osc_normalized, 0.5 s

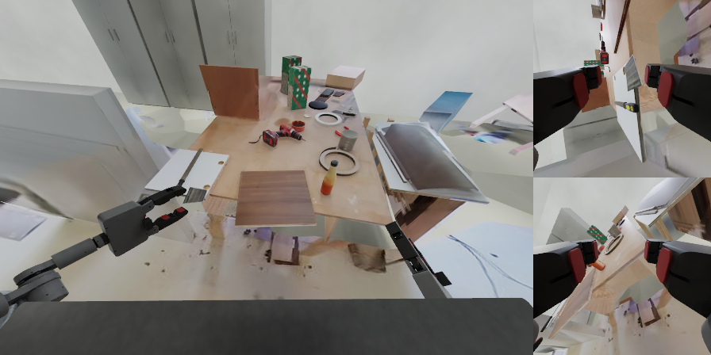R 466 -499 90, 98 -8 -17, -18 -69 -70, 106. L 655 397 74, 79 -53 -32, -25 20 -95, 106. Base. Head 0 46. Camera 138 2 737, 71 0 -71, 0 -100 -1

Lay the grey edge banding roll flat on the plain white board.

[0.000, 0.000, 0.000, 0.000, 0.000, 0.000, -1.00, -0.057, -0.003, -0.352, -0.199, -0.277, 0.338, -1.00, 0.000, 0.000, 0.004, 0.000, 0.000]
